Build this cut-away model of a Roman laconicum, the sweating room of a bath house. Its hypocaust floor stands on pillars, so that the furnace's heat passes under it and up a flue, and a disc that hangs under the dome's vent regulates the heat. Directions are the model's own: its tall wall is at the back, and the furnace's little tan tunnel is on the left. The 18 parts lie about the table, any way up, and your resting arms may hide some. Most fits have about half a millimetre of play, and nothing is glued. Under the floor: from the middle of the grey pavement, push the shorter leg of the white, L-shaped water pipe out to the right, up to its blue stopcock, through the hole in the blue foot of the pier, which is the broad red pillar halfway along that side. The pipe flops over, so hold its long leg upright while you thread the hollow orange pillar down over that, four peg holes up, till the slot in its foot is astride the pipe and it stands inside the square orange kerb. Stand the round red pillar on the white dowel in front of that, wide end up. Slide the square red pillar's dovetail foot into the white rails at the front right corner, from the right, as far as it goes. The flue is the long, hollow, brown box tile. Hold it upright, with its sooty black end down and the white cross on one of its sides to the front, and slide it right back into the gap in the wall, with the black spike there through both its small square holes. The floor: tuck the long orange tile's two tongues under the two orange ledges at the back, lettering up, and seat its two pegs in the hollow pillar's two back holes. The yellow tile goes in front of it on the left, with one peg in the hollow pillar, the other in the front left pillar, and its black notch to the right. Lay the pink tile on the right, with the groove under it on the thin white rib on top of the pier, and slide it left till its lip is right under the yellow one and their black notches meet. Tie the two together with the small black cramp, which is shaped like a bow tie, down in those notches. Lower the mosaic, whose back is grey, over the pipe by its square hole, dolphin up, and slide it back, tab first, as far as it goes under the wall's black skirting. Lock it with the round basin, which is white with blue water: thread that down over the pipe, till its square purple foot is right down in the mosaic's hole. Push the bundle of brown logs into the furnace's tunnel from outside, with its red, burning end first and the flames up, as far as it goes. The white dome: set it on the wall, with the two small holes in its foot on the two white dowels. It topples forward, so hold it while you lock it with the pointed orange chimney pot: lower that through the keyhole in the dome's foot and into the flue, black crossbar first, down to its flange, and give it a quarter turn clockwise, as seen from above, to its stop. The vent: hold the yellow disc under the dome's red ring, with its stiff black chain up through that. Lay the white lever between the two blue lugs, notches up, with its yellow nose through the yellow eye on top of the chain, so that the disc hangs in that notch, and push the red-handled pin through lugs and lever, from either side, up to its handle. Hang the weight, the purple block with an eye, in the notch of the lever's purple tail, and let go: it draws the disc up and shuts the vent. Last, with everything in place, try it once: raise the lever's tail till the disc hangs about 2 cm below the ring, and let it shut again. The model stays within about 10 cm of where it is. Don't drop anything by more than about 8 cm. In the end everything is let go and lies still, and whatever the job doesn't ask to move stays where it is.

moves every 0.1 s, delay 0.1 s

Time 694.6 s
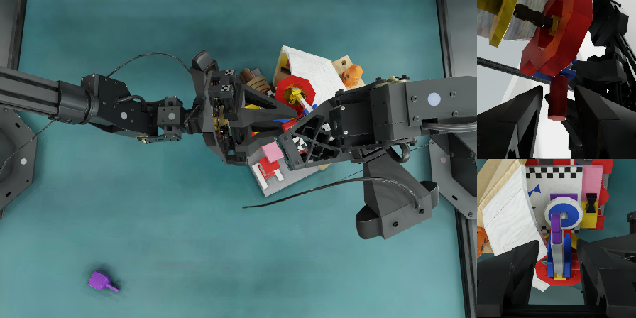C578 R537638291497598519409505459030 L527640295598478496482413545023

L500498497
R500491498 L490501497
R501481496 L480503498
R501472495 L470506498501500501527
R501468494500501502500 L465501500502498502527
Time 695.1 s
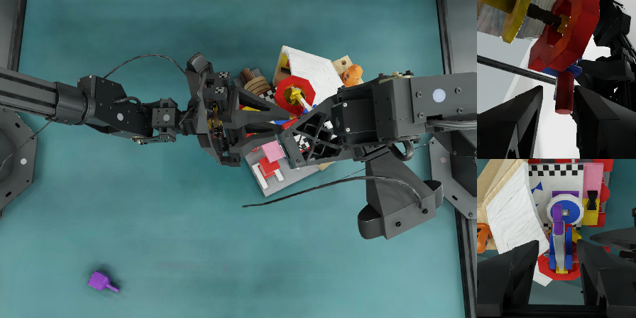C578 R537634291497598519408505460030 L523642295598480497483413546035

R505468497498508507500 L456504496509495510515
R509470500496516511500 L449508493514492517500
R514469507493524517500 L446517474519499524500
R517470511492528520500 L448523453520507527500
